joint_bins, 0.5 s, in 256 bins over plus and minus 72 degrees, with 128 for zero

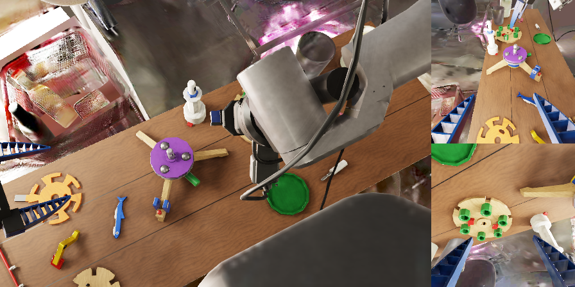R joints -109 -69 92 -134 103 -78 26, 363 -171 256, 36 -12 -93, 39 92 3, 93. L joints -83 84 -94 -81 -10 -65 15, 404 182 296, 3 -86 -51, -100 -4 1, 91. Camera 131 19 878, 32 -16 -93, -45 -89 0

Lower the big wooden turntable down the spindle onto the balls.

140 128 135 152 126 135 125 234 128 128 128 128 128 128 128 229
